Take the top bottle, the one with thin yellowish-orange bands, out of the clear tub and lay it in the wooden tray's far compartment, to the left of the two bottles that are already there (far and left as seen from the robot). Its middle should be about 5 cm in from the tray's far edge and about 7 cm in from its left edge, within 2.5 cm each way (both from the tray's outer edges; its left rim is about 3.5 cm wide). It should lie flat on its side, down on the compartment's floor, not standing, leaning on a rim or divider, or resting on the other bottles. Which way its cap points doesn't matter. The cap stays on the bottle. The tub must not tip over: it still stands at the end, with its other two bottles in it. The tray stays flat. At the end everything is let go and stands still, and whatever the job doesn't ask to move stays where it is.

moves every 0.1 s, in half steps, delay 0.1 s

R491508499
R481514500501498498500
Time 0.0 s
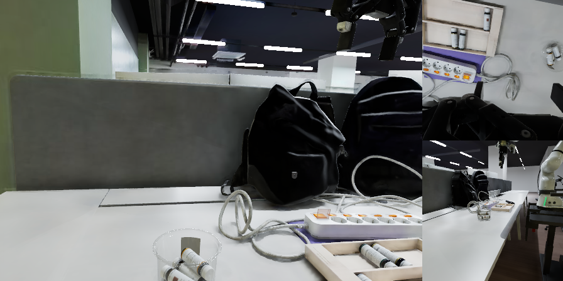C507 R563480354490599510406494465088e606399235

R456534499500496496500
R433550498500494493500
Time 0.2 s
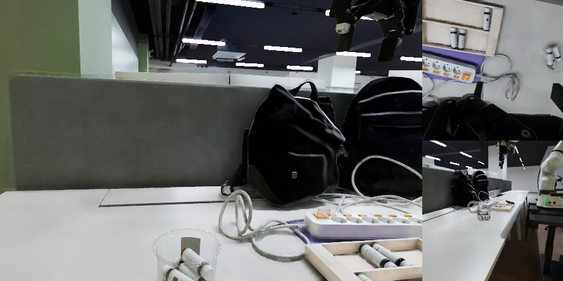C507 R561482354490599510407495464088e606399235

R403574496499490490500
R384590496500488488500
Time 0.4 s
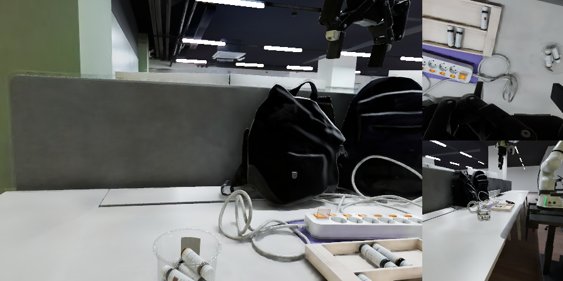C507 R555486353492599511408497462088e604398238

R373602496498488487483
R369606499500488486483
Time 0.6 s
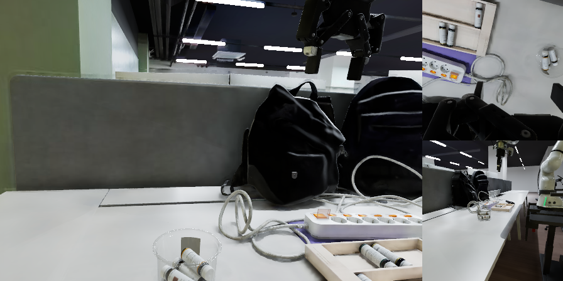C507 R545493352495599510409499458084e601397243

R370606501500488486473
R368604507501488484484
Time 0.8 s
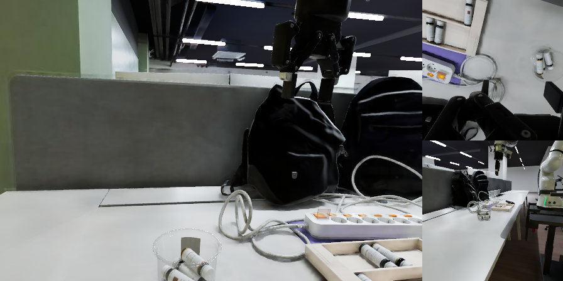C507 R535502351497599510411502455071e597396250

R366602511501488484474
R361602515498486485482
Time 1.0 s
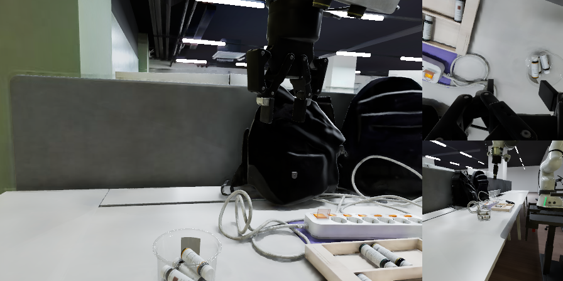C507 R526509350501599511413506452054e592395257

R363610516498486485481
R365616520498488485491
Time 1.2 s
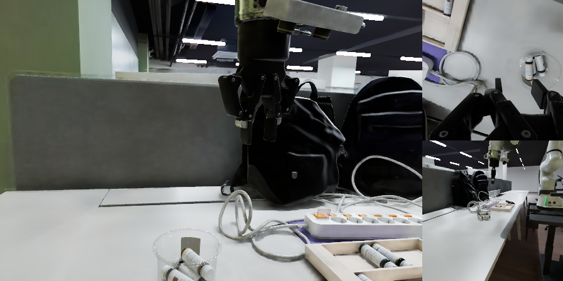C507 R517517349504599511415510448043e587396267

R376628522500488486492
R382638523498488487500
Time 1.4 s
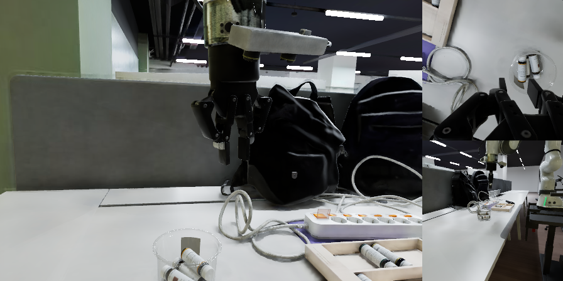C507 R508526349508599511418513445035e581399277

R407638525498488487500
R429636527499490490500
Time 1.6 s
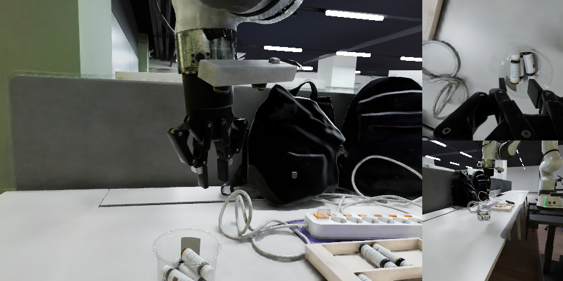C507 R501536349511599511421515441035e574403286

R456606529500494493500
R477580530501498494500
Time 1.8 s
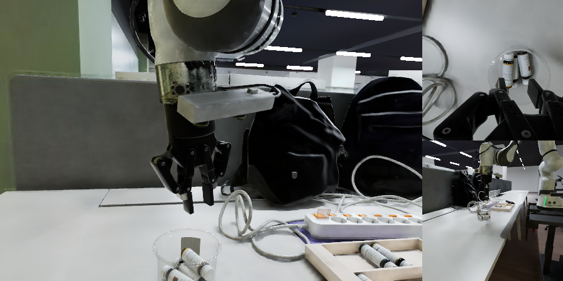C507 R498546349512599510422516439035e570408294

R486542529
R490514524
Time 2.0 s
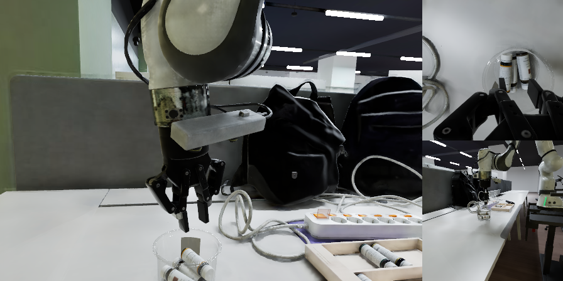C507 R497551351513599509423516439035e567411297

R490498520
R492492516
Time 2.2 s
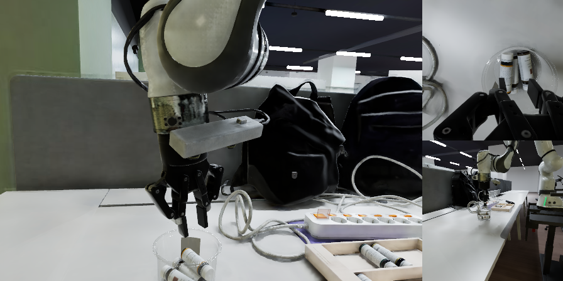C507 R497552351513599509423516439035e566412298

R496494514
R499496513
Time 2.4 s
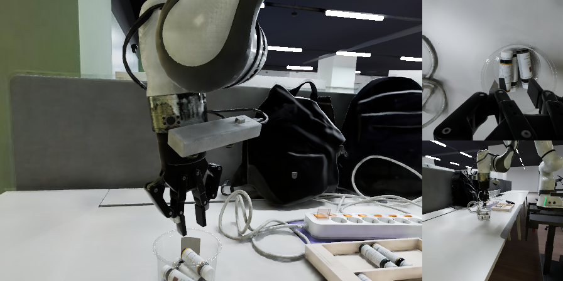C507 R496551352513599510423516439035e566412298

R500498512
R500498507
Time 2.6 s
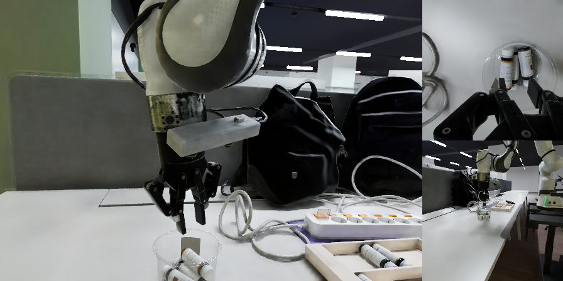C507 R496551353513598511423517439035e566412298

hold
hold
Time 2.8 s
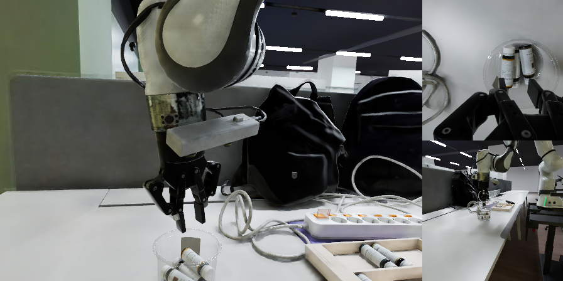C507 R496551353513598512423518439035e566412298

hold
hold
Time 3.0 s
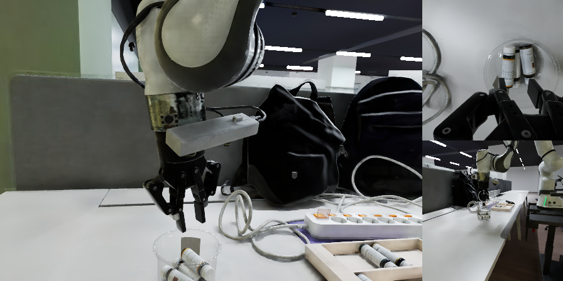C507 R496551353514598512423518439035e566412298

hold
hold
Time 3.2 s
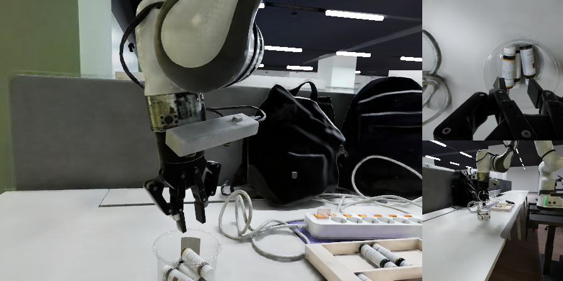C507 R496551353514598511423518439035e566412298

hold
R502510501
R503522502
R506548506
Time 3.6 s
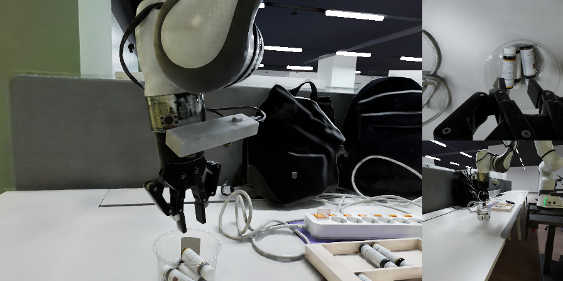C507 R496552353515598511423519439035e565413299

R508570510
R504580512
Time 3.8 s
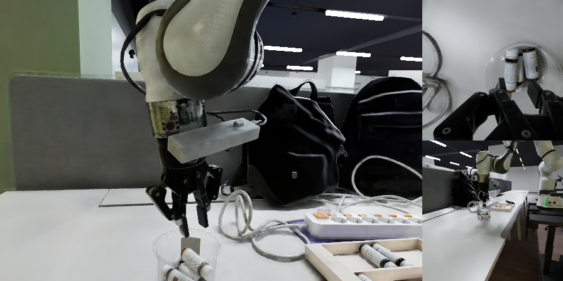C507 R498555354516598511423520439035e564414300

R503584511
R498572511
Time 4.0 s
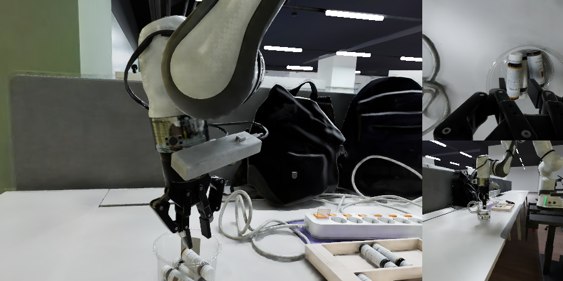C507 R499562354517598511423520439035e563417303

R495560508501500506500
R491542506501500506500
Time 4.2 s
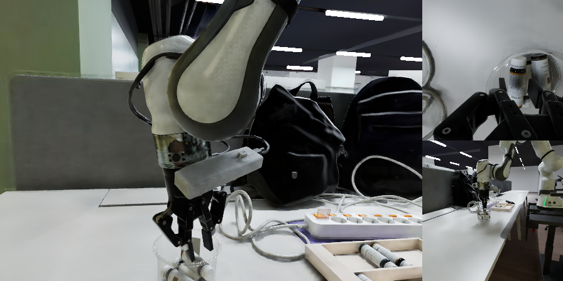C507 R500567355517598511423520439035e561420305

R490530505501500506500
R490518505501500506500
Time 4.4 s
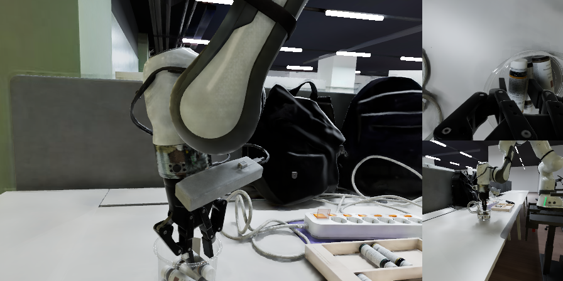C507 R500570355517598511423520439035e560422306

R490508505501500506500
R491504504501500506500
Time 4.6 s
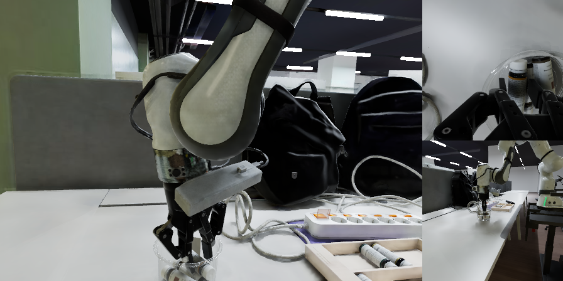C507 R500571355517598511423520439035e559422307

R492502502501500506500
R492502502501498506500
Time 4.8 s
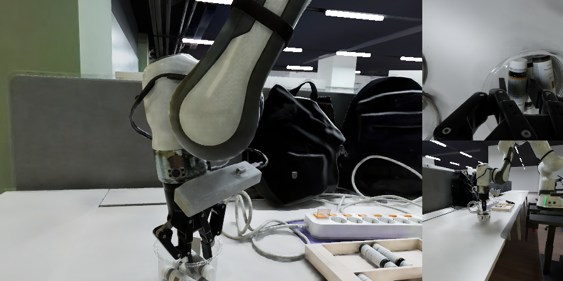C507 R500571355517598511423520440035e559422307

R493502500501498506500
R496502500
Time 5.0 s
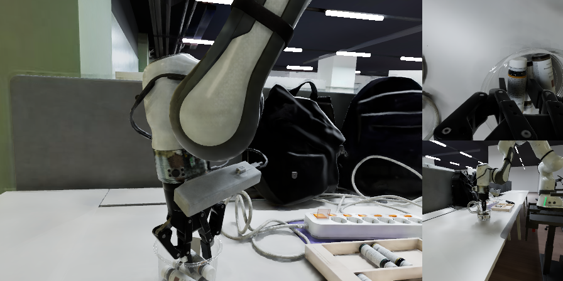C507 R499571356516598511423519439035e559422307

hold
hold
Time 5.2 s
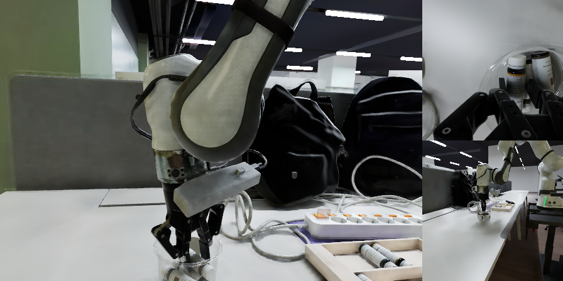C507 R498571356515598512423519439035e559423307

R502500497
R503498495
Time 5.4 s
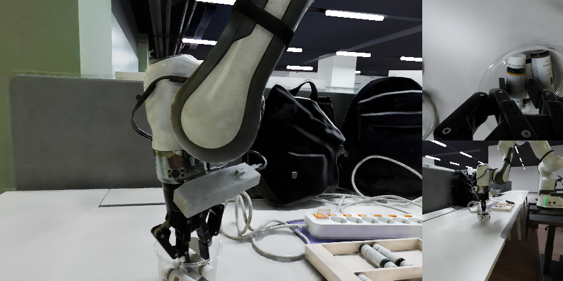C507 R498571356514598512423518439035e559423307

R505498496
R504498498
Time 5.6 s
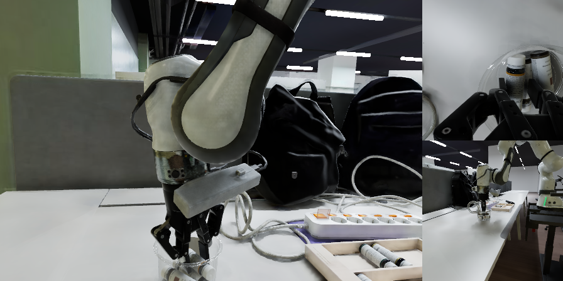C507 R498571356514598512423518439035e559423307

R504496498
R503496499
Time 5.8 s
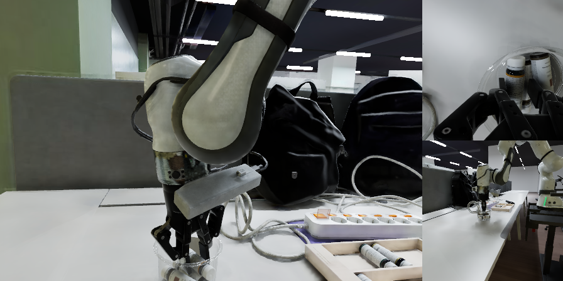C507 R499571355514598511423518439035e559423307

R502496501
R502496501
R502496501500500500465
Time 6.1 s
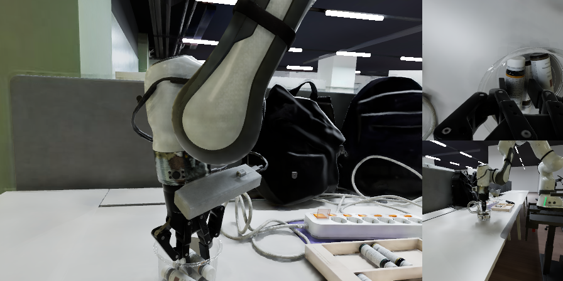C507 R499571355514598511423518439035e559423307

R502496501500500500465
R502496501500500500469
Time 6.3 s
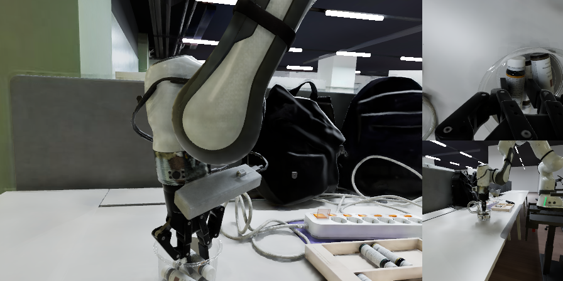C507 R499571356514598512423518439024e559423307

R501498498500500500477
R501498498500500500477
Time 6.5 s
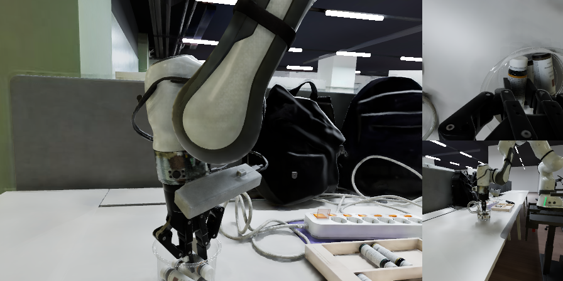C507 R499571356514598512423518439023e559422307

R501498498500500500477
R497486493
R492476490
R487456483
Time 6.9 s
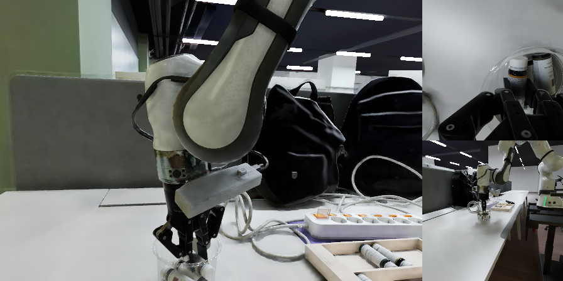C507 R499570356514598512423518439023e560422306

R483438475
R488408474496498500490
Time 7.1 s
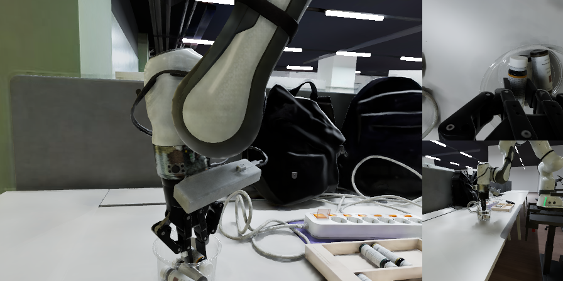C507 R497567355513598513423518439023e560420305

R495384474494496499490
R546386486490490501490
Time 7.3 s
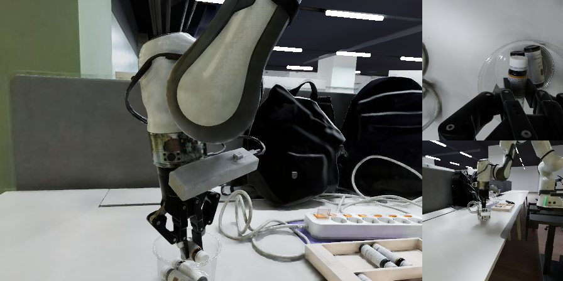C507 R495560354513598514424518438023e562416302

R594400500489486503490
R644440512488482504490
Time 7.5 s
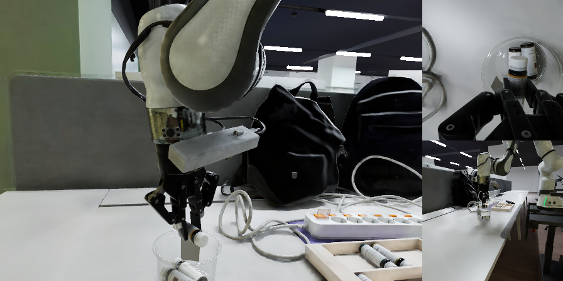C507 R498552355511598513426517435023e567412298

R671472517488482504490
R675496514487480506490
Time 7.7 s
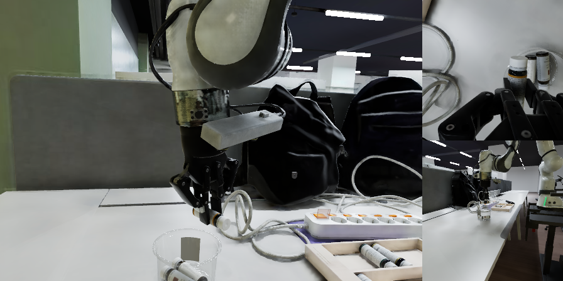C507 R511548358511599512429516432023e573407295

R670504511488480509490
R661504513489478510490
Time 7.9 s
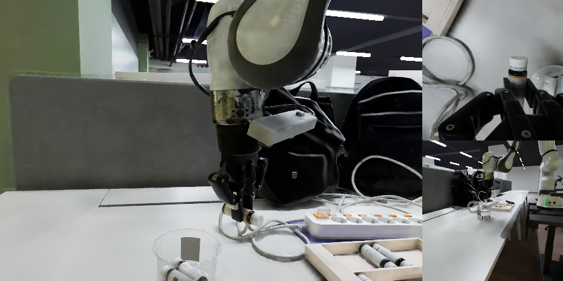C507 R525549359510599509432513428023e579405293

R658502518489478510490
R658498523492478509490
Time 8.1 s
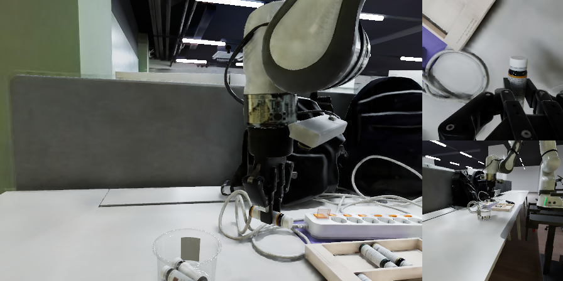C507 R538550361508599507436510424023e583403292

R658498526492478509490
R656504529494478510490
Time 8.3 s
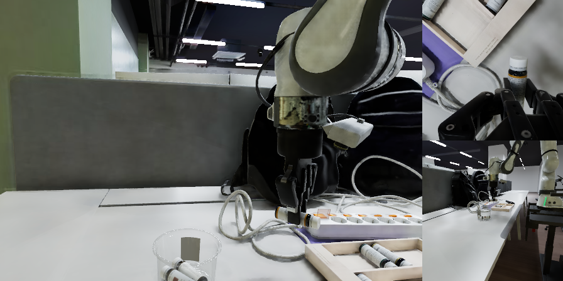C507 R551551363506600505440507421023e587402290

R655512531494478510490
R628540525494480510490
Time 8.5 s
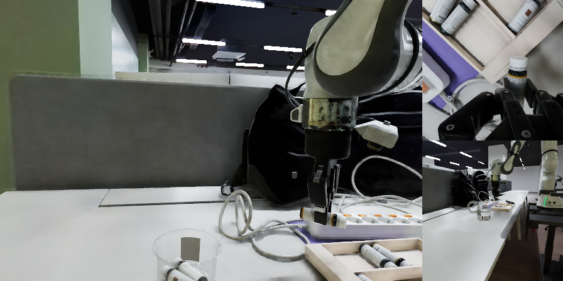C507 R563551365504600503444505417023e590401290

R599568522495482508490
R552576516495488508490
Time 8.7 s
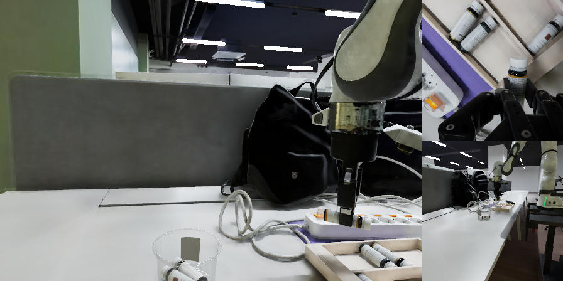C507 R574554366503600503448504415023e593402292

R518578513496494507490
R497556512497496505490
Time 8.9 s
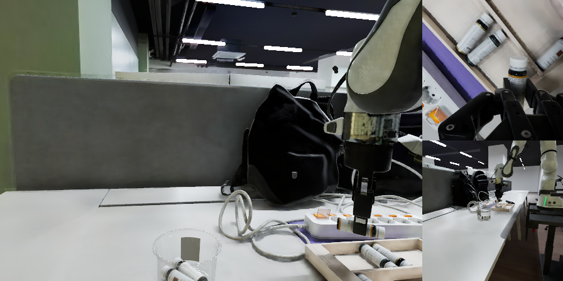C507 R577559366501600501449502414023e594404296

R491534518
R492516524
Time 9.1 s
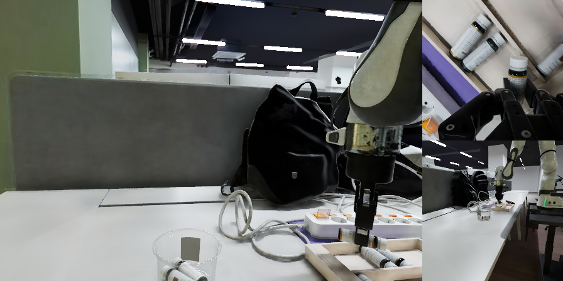C507 R577562365500600501449501414023e594405299

R494508525
R494506525
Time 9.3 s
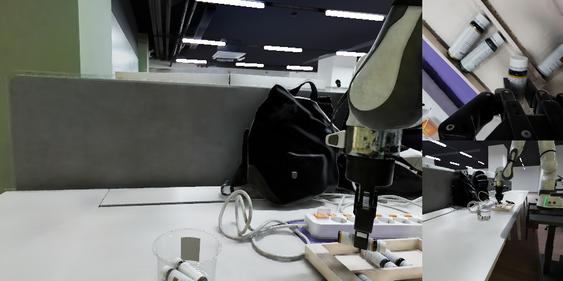C507 R577563365500600501449501414023e594405300

R495506523
R496508518
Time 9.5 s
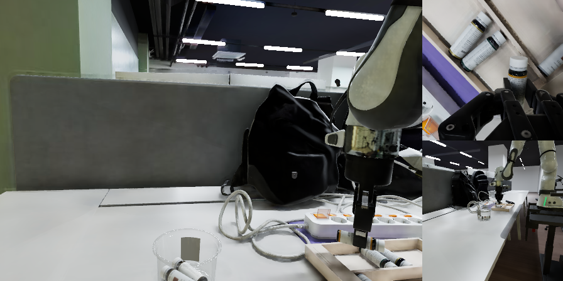C507 R577562366500600501450501414023e594406300

R497508512
R499508506
